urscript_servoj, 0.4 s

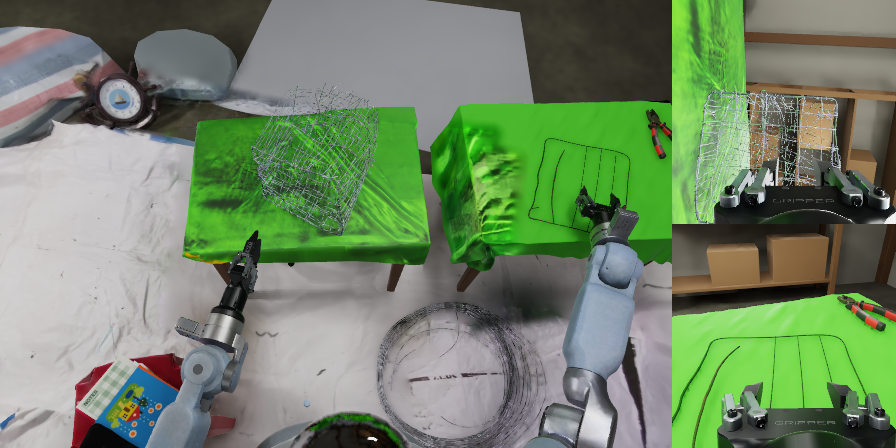R joints -34 55 38 56 24 -26 -8, 692 -642 72, 84 -27 -47, -30 -95 0, 66. L joints 80 -61 -24 -123 -118 -7 -11, 506 188 196, 97 -24 -10, 12 4 99, 36. Camera 64 11 1231, 42 1 -91, 0 -100 0
servoj([-0.5912, 0.9649, 0.6639, 0.9693, 0.4108, -0.4530, -0.1359]) # right
rq_move(92) # right
servoj([1.3923, -1.0691, -0.4262, -2.1508, -2.0642, -0.1200, -0.1950]) # left
rq_move(167) # left

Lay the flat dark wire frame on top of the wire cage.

servoj([-0.5525, 0.9419, 0.6136, 0.8929, 0.4405, -0.4174, -0.1400]) # right
rq_move(93) # right
rq_move(166) # left
